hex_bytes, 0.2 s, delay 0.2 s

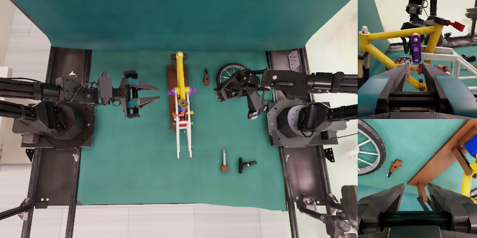R 167 650 274, -42 87 25, -76 -19 -62, 38. L -65 566 214, 100 -2 6, 6 14 -99, 21. Camera 793, 2 97 22, 100 -2 0

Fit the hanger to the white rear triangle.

78F6D778291283B807612800800800800800800A83
